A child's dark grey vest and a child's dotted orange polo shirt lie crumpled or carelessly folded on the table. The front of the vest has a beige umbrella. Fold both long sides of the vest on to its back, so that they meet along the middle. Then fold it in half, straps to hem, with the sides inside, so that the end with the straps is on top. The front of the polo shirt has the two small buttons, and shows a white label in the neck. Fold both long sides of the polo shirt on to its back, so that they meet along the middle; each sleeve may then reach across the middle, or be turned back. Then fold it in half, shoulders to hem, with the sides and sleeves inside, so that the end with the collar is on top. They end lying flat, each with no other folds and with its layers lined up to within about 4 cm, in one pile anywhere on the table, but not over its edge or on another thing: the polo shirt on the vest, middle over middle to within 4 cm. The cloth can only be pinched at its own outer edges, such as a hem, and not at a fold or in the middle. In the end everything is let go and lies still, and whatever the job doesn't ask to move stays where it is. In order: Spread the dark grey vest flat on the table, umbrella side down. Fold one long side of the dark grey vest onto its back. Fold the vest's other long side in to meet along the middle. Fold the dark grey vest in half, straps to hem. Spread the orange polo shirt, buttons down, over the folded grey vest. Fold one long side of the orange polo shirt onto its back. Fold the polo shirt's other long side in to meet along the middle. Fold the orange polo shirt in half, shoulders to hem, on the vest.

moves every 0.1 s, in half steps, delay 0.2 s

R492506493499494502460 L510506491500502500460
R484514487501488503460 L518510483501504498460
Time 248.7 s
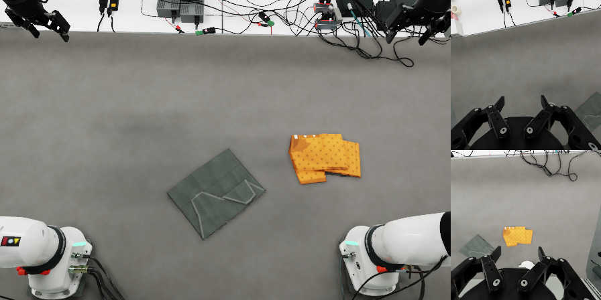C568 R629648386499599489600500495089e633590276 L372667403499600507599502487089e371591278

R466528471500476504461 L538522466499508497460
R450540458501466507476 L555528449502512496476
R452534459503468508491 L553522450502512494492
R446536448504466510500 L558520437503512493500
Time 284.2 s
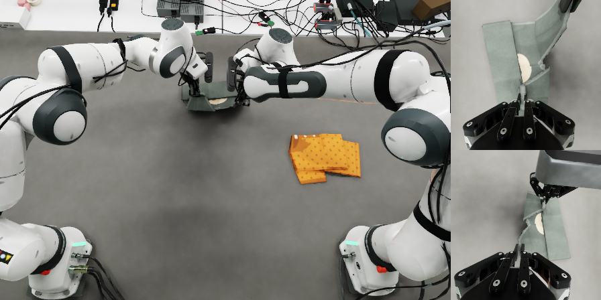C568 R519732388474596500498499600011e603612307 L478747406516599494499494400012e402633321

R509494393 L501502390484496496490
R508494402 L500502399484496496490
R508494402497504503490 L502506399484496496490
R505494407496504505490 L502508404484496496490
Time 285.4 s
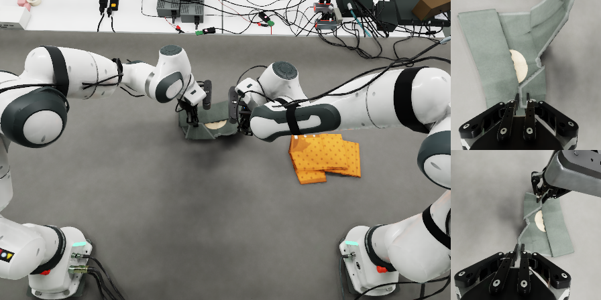C568 R521732362475597500497499600011e607601294 L477753378515597481500480402035e399622316

R495492485496504505490 L507462492495496496500
R495490487496504505490 L506458491495496496500
R497492490 L505460489495496496500
R500496496 L503466486494496498500
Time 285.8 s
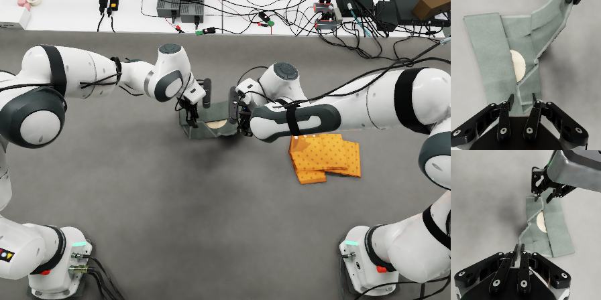C568 R520732360473596500499500600011e607601293 L477750379516597482500482402050e399621315

L504468484493496497500
L504468484492498499500
R501502503 L503468486492498499500
R501502503 L505472487493498497500
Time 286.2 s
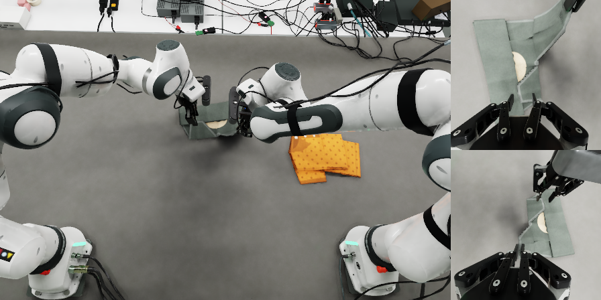C568 R520731359473596500500501600011e607600293 L477747379516597482500482402050e398619314

L507476488494496498500
L507482488493496497500
L506486485493496497500
L506486485493498497500
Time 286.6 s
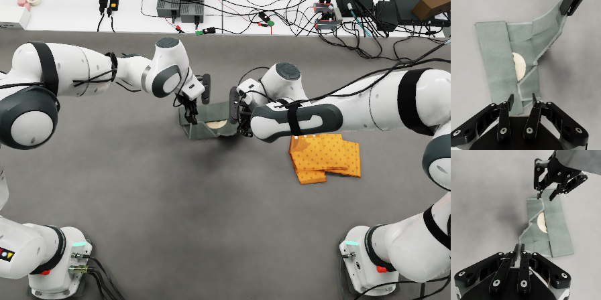C568 R520731360473596500499500600011e607600293 L477745379516597482500482402050e397618313

L506486485493498497500
L505486489
L502490494
L501494498
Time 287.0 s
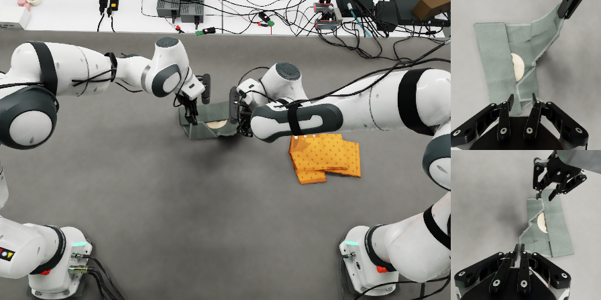C568 R520731359472596499499500600011e607600293 L477744377517596480501479402050e397618313

hold
hold
hold
hold
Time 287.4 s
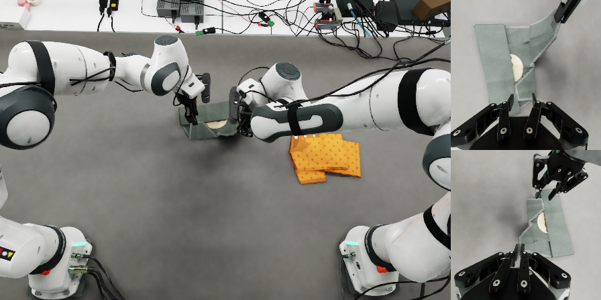C568 R520731359472596499499500600011e607600293 L477743377518596479501479402050e397618313

hold
hold
hold
hold
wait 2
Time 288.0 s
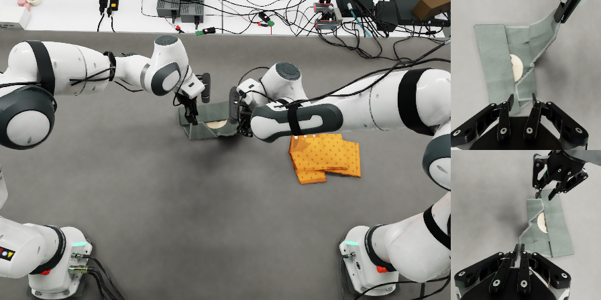C568 R520731359472596499499500600011e607600293 L477743377518596479501479402050e397618313

L501516507513492501500
L504528512523484503500
L502526512523484503500
L498528510527482507500
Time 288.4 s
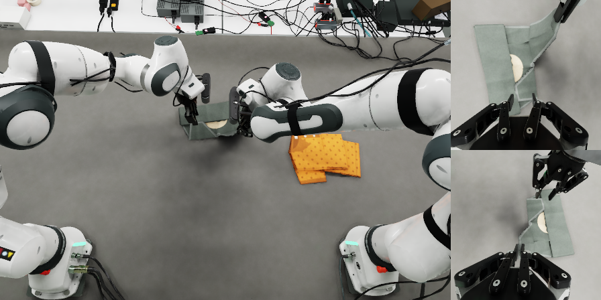C568 R520731359473596499499501600011e607600293 L478744378519596482502481402050e397618313

L493520512529482508500
L491516516529482508500
L490508513525486508500
L489506511519490506500
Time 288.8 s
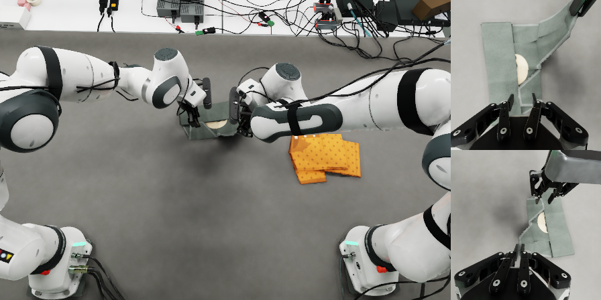C568 R520731359473596499499501600011e607601293 L479750378520598493510491401050e399617311

L491506511515492506500
L491508511511494505500
L492508510511496505500
L495506511509498504500
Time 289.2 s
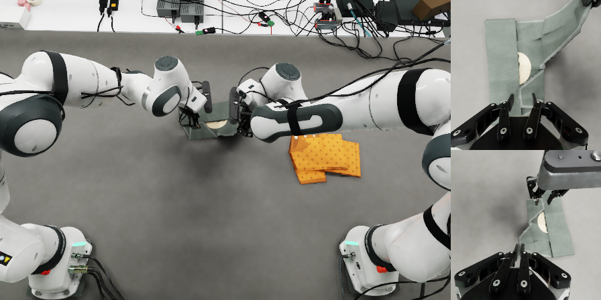C568 R520731359473596499499501600011e607601293 L478752378519598498514495401050e401617310

L498504510509498504500
L500502511509498504500
L500500511509498504500
L500500511509496504460
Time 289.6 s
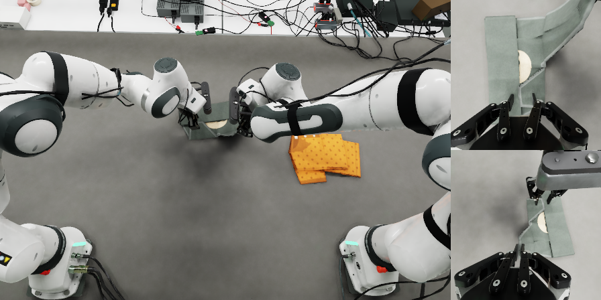C568 R520731359473596499499501600011e607601293 L478752378519598499514496401050e401617310

L500500511507496503460
L499500508506498502460
L500500504504498502467
L499500502502498501483
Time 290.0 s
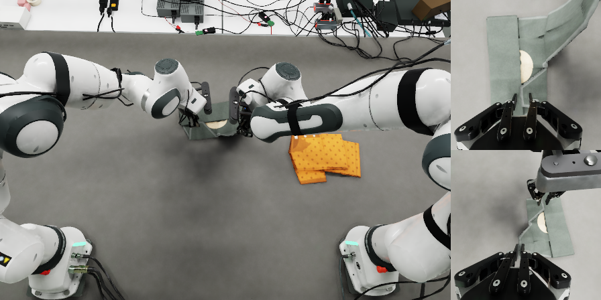C568 R520731360472596499499500600011e607601293 L478753379518598501514499401018e401617310

L497500501502500501488
L498498499500500500488
L498498499500500500488
hold
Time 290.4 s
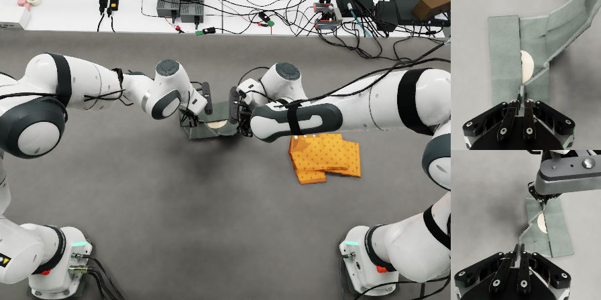C568 R520731360472596499499500600011e607601293 L478753380517598503515500401012e402617309

hold
hold
hold
hold
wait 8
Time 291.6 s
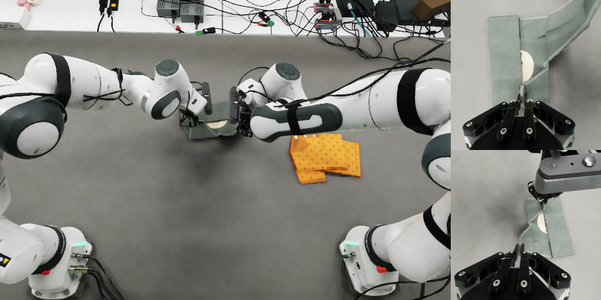C568 R520731360472596499499501600011e607601293 L478752380517598503515500401012e402617309

L500500500500500500515
L500500500500500500515
L500500500500500500515
L500500500500500500508
hold
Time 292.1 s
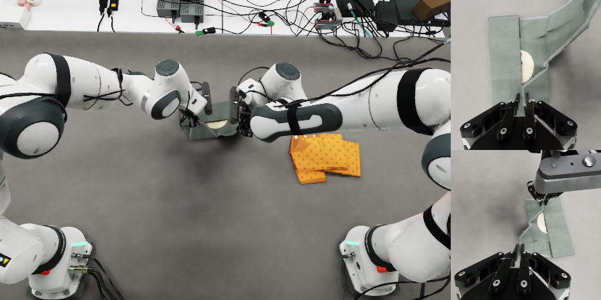C568 R520731360472596499499501600011e607601293 L478752380517598503515500401027e402617309

hold
hold
hold
hold
